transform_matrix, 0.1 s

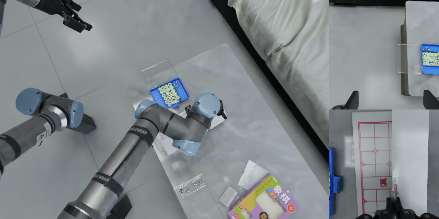R 578 -89 127, 0 0 -100, 5 -100 0, 9. L 370 371 423, 48 1 -88, 3 -100 1, 88. Camera 393 -162 984, 11 21 -97, 88 -47 0
right matrix: 0.998 0.055 0.002 0.578 0.055 -0.998 0.001 -0.089 0.002 -0.001 -1.000 0.127; gripper: 0.009
left matrix: 0.877 0.028 0.480 0.370 0.027 -1.000 0.009 0.371 0.480 0.005 -0.877 0.423; gripper: 0.088

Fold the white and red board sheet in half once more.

right matrix: 0.998 0.055 0.004 0.578 0.055 -0.998 0.004 -0.067 0.004 -0.003 -1.000 0.117; gripper: 0.000
